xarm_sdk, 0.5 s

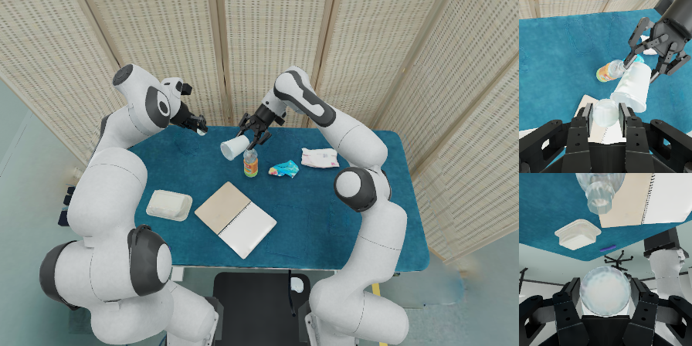R 591 82 286, -56 60 -57, -73 -68 -1, 56. L 552 231 410, 20 -41 -89, -28 -90 35, 29. Camera -86 15 1228, 50 1 -87, 3 -100 1
right.set_servo_cartesian([590.8, 82.0, 286.2, -179.5, 55.5, -46.4])
right.set_gripper_position(559)
left.set_servo_cartesian([551.7, 230.6, 410.0, 158.5, -16.9, -10.6])
left.set_gripper_position(288)

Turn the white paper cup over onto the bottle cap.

right.set_servo_cartesian([610.8, -4.2, 295.1, -178.5, 87.1, -61.8])
right.set_gripper_position(556)
left.set_servo_cartesian([562.1, 117.3, 417.2, 170.5, -40.4, -49.9])
left.set_gripper_position(3)
